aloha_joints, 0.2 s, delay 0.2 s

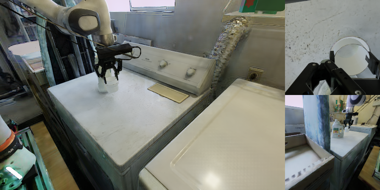R joints 20 -10 -19 -138 -5 131 -78, 473 1 107, 1 -1 -100, -99 16 -1, 57. Camera 160 -595 424, 55 64 -53, 74 -67 -5
[0.343, -0.167, -0.332, -2.415, -0.083, 2.284, -1.353, 0.65]

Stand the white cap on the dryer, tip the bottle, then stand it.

[0.370, 0.106, -0.334, -2.186, 0.048, 2.307, -1.605, 0.20]
